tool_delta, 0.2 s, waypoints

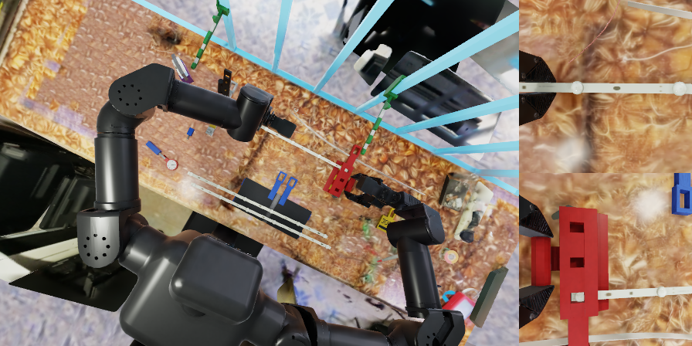R 358 980 -67, -31 94 16, 45 0 89, 56. L -8 971 170, -1 100 1, -45 0 -89, 11. Camera 996, 0 100 -2, 100 0 0

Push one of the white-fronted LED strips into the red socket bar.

R500500500500500500458 L504499500500500500489
